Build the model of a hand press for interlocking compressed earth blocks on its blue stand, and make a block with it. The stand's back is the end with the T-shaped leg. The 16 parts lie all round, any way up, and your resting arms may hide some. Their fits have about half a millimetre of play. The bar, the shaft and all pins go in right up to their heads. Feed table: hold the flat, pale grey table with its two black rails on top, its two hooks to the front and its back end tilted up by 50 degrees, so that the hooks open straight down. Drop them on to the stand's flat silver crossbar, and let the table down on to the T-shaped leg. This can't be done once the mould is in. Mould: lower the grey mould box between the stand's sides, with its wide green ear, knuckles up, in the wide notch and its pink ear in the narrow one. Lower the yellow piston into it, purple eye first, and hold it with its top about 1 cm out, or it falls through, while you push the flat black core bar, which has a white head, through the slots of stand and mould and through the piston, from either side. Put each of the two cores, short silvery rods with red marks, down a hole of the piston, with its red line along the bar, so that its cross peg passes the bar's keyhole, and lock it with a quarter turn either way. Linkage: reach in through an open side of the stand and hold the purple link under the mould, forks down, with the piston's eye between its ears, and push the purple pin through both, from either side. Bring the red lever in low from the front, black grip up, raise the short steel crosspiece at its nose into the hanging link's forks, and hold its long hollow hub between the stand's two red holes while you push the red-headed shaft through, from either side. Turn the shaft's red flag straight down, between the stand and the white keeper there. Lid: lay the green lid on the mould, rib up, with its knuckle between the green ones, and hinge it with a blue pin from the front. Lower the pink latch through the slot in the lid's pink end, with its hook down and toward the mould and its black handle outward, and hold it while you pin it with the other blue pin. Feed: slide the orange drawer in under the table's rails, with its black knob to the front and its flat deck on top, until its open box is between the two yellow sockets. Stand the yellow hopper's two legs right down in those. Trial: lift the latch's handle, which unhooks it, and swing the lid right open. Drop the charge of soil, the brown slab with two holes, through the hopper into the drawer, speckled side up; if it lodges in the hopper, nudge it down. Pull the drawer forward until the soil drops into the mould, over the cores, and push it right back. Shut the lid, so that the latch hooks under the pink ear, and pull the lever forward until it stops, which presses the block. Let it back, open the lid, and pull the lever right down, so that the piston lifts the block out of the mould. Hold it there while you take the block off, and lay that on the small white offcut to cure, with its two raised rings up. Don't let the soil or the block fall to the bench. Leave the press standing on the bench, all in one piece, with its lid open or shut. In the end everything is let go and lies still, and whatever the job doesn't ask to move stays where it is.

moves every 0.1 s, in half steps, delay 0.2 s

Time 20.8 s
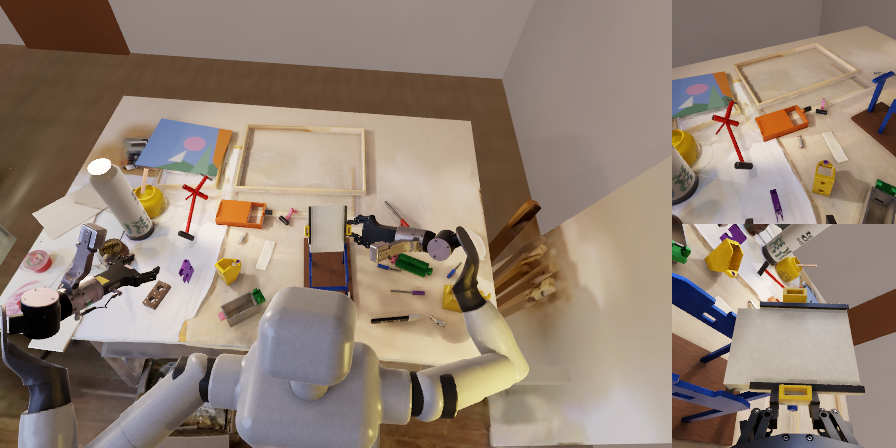C556 R514738408413531538498420560028e608750319 L390726371533558575590503457070e384722254

R504524500495502494490
R500500500500500500490
R500500500
hold
hold
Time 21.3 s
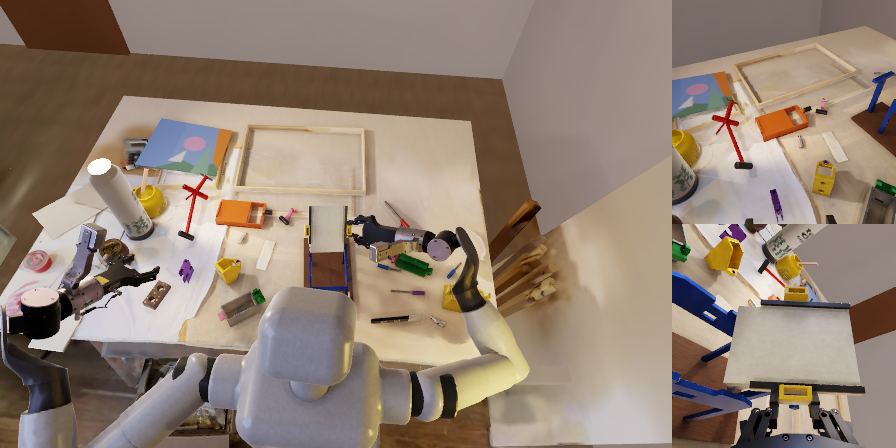C556 R515739408413531538498421561028e608750319 L390726371533558575590503457070e384722254

hold
R502498500498502498490
R502494500
R502490500496500496490
R502488500
